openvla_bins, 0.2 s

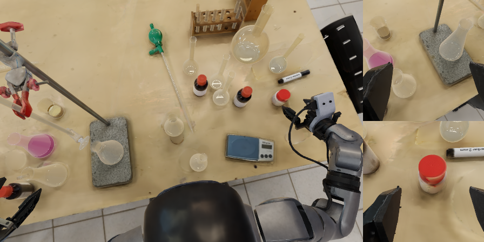R 353 -49 651, -29 -58 76, 94 -31 12, 69. L -340 139 439, 22 -58 78, 97 24 -9, 80. Camera 691, 0 -27 -96

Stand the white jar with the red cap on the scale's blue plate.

128 127 131 127 130 130 217 128 128 128 128 128 128 255
